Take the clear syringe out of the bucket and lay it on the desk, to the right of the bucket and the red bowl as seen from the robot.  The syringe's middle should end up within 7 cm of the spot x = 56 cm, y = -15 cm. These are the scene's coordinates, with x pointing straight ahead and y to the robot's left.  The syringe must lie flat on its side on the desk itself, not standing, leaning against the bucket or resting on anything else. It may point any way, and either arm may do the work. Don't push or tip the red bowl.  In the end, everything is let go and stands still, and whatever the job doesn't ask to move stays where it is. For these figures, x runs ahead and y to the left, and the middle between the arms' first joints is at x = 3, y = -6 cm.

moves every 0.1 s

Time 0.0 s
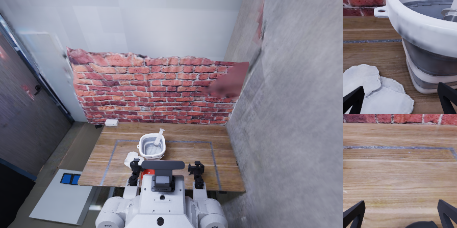C546 R554797384504539592600499496089e540783226 L431793391505534594600499495089e430784231

R491491506499500502500
R480481511498499503500 L498503498
R472466519496498505493 L498503498
R465455524495498506493 L499503499
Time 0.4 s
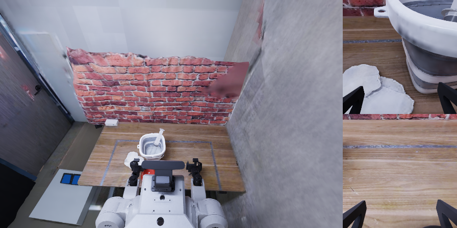C546 R548792387501546589600502498084e539786233 L431793391505534594600499495089e430784231

R464450526495499507493e489517549 L499503499
R462448527495498507500e487516555 L499503499
R460450527495497507495 L499502499
R461450528495499507500
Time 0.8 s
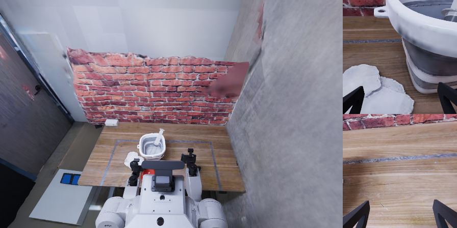C546 R534776397494551586599513499077e538791251 L431793391505534594600499495089e430784231

R454452530494498507495e595503594
R446450533492497506500e575500608
R436449539493497507494e539499612
R425449543494497508500e501498609
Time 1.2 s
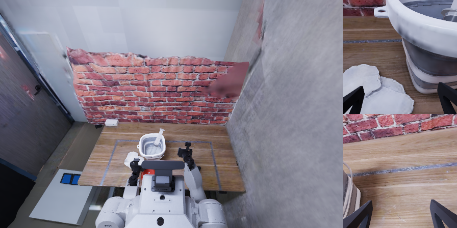C546 R525765405491552585598520498070e553792268 L431793391505534594600499495089e430784231

R417459546496498509500e478496598
R411465549499498509500e463494587
R406474551503499510500e456493574
R406481551506500511500e452491560
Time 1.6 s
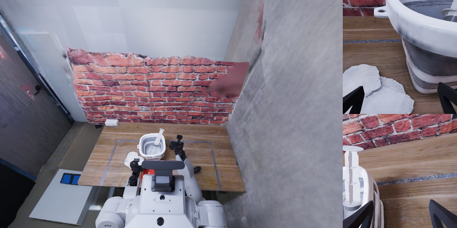C546 R504759418487551585596528499068e546792289 L431793391505534594600499495089e430784231

R416492546506501510500e456491545
R435500538505501508500e463492530
R461504526503501505500
R479506520500502503500
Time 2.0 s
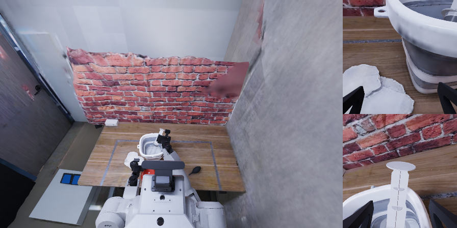C546 R480758432482544588593537501068e534789301 L431793391505534594600499495089e430784231

R490504511
R495501503
R497497499
R498496499
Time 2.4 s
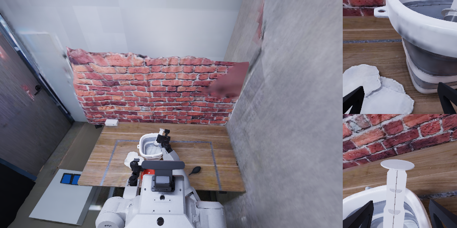C546 R480762434483546587593537499068e533789302 L431793391505534594600499495089e430784231

R498497499
R498497499
R498498499
hold
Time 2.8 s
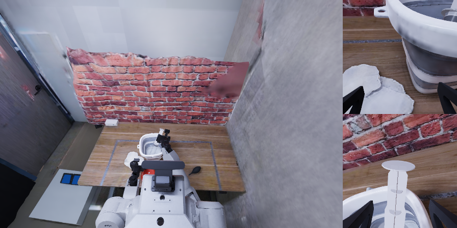C546 R480761434483545587593537499068e532788303 L431793391505534594600499495089e430784231

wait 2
R496502510500504502500
R492505521500508503500
R490509531500508502500
R490514534500506501500
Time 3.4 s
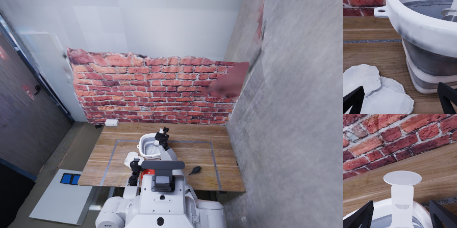C546 R477762442489544589591541491068e527787306 L431793391505534594600499495089e430784231

R495511526500503500492e487493513
R497508517500500500492e492496508
R501505509500500500460
R499503504500500499460
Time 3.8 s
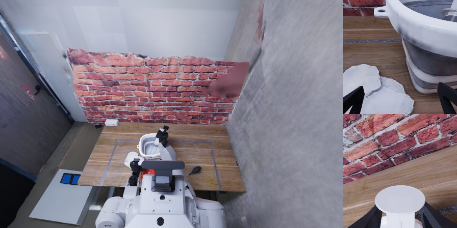C546 R478765449491543590591541489038e524785310 L431793391505534594600499495089e430784231

R499502501500500499460
R499502500500500500473
R500502500500500500473
R500502500500500500473
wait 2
R500494501500498502490
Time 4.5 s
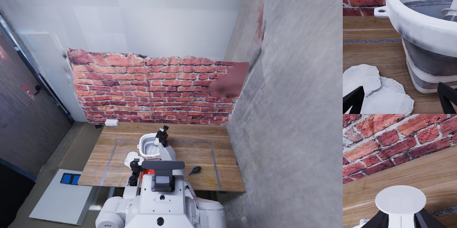C546 R477765449490543590591541490028e524785311 L431793391505534594600499495089e430784231

R500487502500497504490
R501477504500494507490
R503469506499493510490
R508460512499492513490
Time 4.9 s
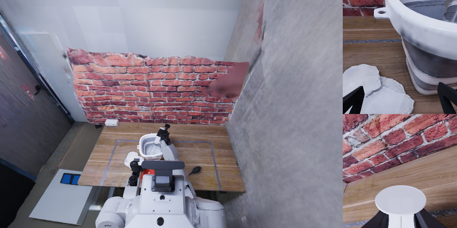C546 R478760451480544587587549495028e525784313 L431793391505534594600499495089e430784231

R511456515499491515490e511490527
R516458520497491516490e518487533
R522460524496492515490
R533469527494494512490
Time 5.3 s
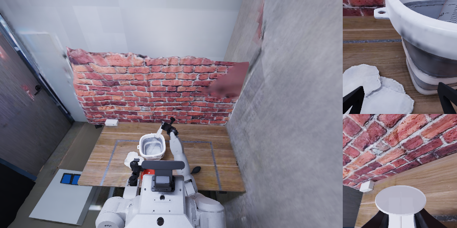C546 R485745458460541582574568502028e528779324 L431793391505534594600499495089e430784231

R534473526493494513490e521482535
R528482518491491511490e530483532
R528484513492490508490
R532492509493494503490
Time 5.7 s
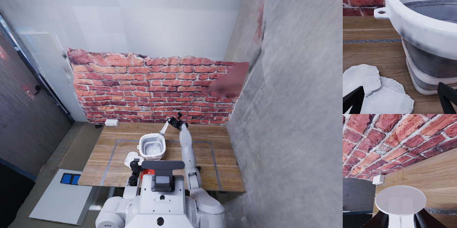C546 R498741465446545571563577499028e536773334 L431793391505534594600499495089e430784231

R523494505495495503490e531490515
R505495499498495502490e528494509
R502497499499497500490e518497505
R508497503
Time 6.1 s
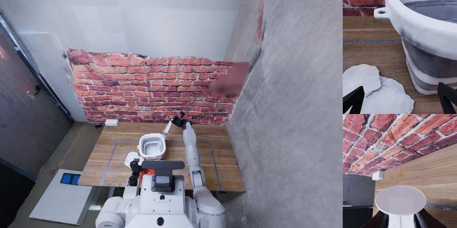C546 R502741465443548567563577498028e543771337 L431793391505534594600499495089e430784231

R503495501
R499494500
R498494499
R499495500
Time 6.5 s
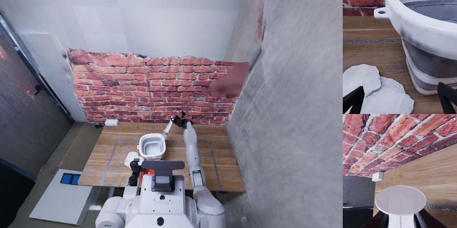C546 R503741465443548567563578498028e543771337 L431793391505534594600499495089e430784231

R499496500
R500498500
hold
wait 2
R507503498498497501490
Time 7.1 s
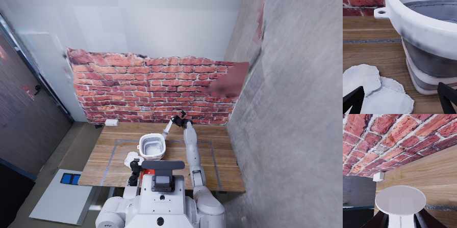C546 R502740465442547567562579499028e544771337 L431793391505534594600499495089e430784231

R515506497495495501490
R525518493491493498490e540494504
R536526492490493495490e558492503
R541544489490494491490e567493496
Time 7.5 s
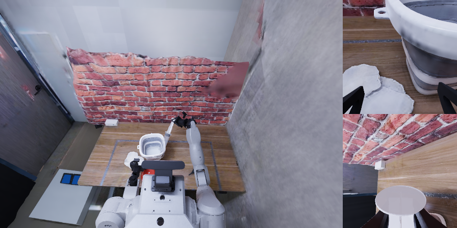C546 R506743461435551556561579499028e554769338 L431793391505534594600499495089e430784231

R541558487489495487490e564494491
R535567486490497484490e554496488
R527569485490497484490e543497487
R523565487491498486490
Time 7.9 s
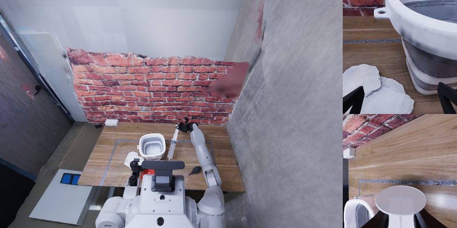C546 R516766456444569545575565493028e572767334 L431793391505534594600499495089e430784231

R518559489492499488490
R514561489492499487490e521496494
R512562488491499487490e523492497
R513562489491499487490
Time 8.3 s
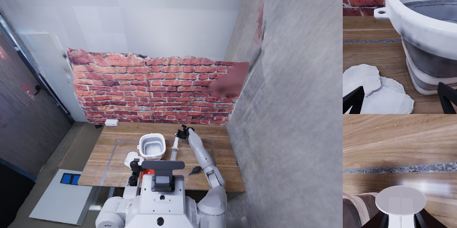C546 R516791449454582533584552488028e578767332 L431793391505534594600499495089e430784231

R522553498492501487490
R516548500493500488490e506491508
R507546497493499491490e506489511
R506536499495499493490
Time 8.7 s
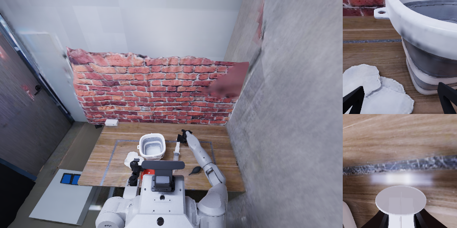C546 R520811447466591524591538484028e579764334 L431793391505534594600499495089e430784231

R509526503497500494490
R506514505499500496490e506489510
R503508503e511485511
R501500502
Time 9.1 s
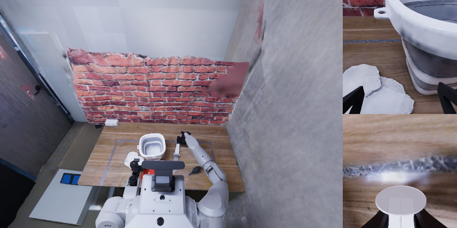C546 R520818447469592521592535484028e580762337 L431793391505534594600499495089e430784231

R509498504
R509498504
R506501501
R504501500
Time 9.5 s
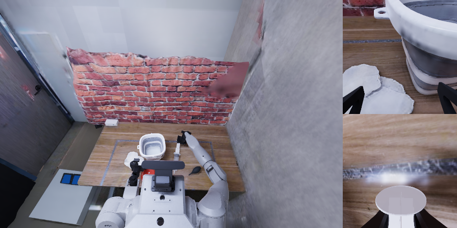C546 R521817448469592522592535483028e581761337 L431793391505534594600499495089e430784231

R504501500
R503501500
R503501500
R502501500
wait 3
R501500500499500499518
R500500500499500499518
R498499500500500500516
hold
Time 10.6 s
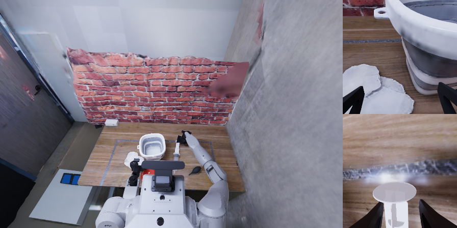C546 R522817449470593522593534483044e581761337 L431793391505534594600499495089e430784231

hold
R499502499
hold
R503490497500500500510
R507480495500500500510
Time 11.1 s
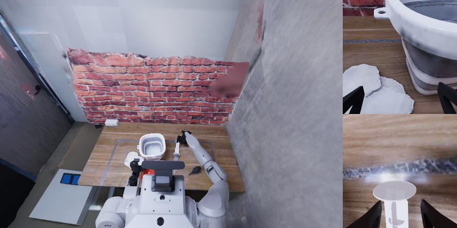C546 R522815448470593522592534483051e583760337 L431793391505534594600499495089e430784231

R512464493502500503518e532483497
R517454493504501504513e543477495
R523449495505502504516
R521451497505502505510
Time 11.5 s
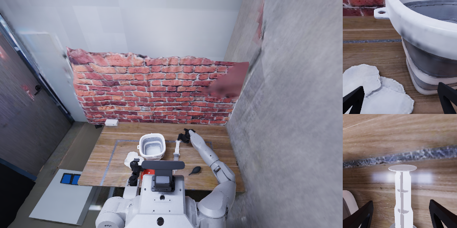C546 R527798445464590526590541484071e594754335 L431793391505534594600499495089e430784231

R512473499503501503505e523484496
R504493497e513490500
R501502497
R498502498
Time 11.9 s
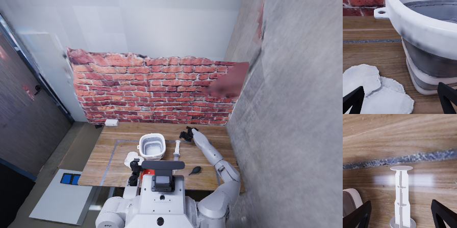C546 R530793445464589528590542485074e600750334 L431793391505534594600499495089e430784231

R499502499
R499502499
R499502499
hold
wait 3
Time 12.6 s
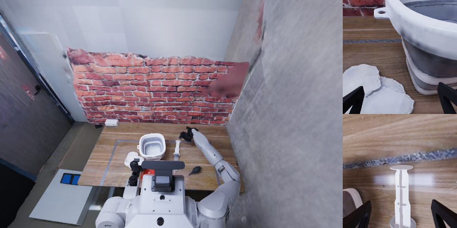C546 R530793445464589528590542485074e600750334 L431793391505534594600499495089e430784231

hold
hold
hold
hold
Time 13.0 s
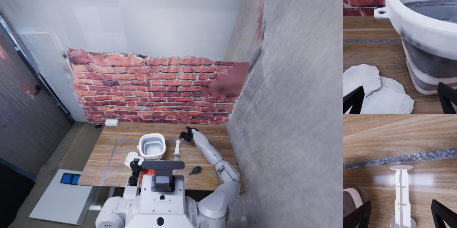C546 R530793445464589528590542485074e600750334 L431793391505534594600499495089e430784231

hold
hold
hold
hold
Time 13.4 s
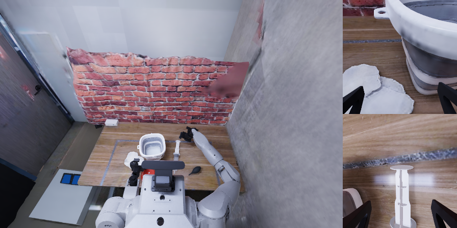C546 R530793445464589528590542485074e600750334 L431793391505534594600499495089e430784231

hold
hold
hold
hold
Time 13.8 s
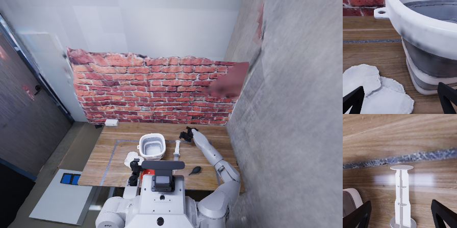C546 R530793445464589528590542485074e600750334 L431793391505534594600499495089e430784231

done
